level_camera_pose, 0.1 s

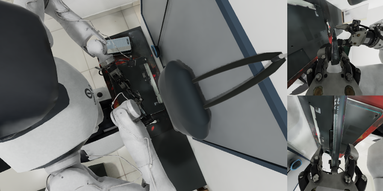R -42 828 100, 13 95 29, -83 26 -50, 71. L -95 800 170, 54 38 -75, 0 -89 -45, 22. Camera 967, 0 99 16, 100 0 0
R490707275513595529417526450071 L476700293554538425500411455022

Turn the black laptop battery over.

R489707275513595529417526450072 L477700292555537425499410456000
